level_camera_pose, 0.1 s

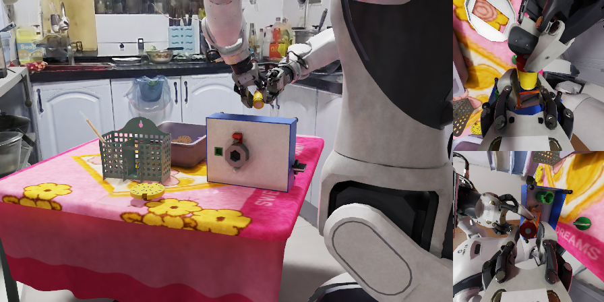R 99 178 1222, -59 34 -73, 6 92 38, 34. L 93 193 1188, 41 86 31, 90 -34 -27, 34. Camera 395, 0 28 96, 100 0 0
R525545556441534427506592538034 L523548547541586531590466473034

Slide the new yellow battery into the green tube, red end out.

R525545556441534426506592538000 L523548547541586531590466474050
